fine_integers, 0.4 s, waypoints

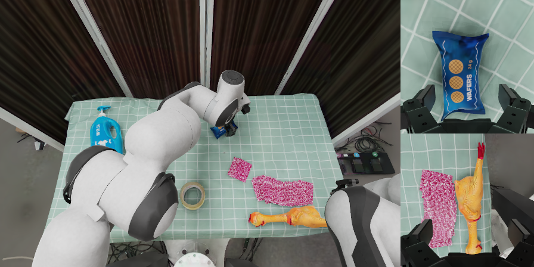R 288 -410 238, 0 0 -100, -100 -5 0, 85. L 633 -89 40, -2 1 -100, -84 -54 1, 72. Camera 198 -37 890, 42 5 -90, 8 -100 -2
28831,-41024,23832,-22725,21682,-43,8485,63289,-8873,3980,-27538,15096,410,7224

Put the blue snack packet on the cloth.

28929,-41087,23901,-22716,21697,-11,8500,64317,-9197,1780,-27673,14853,138,7155
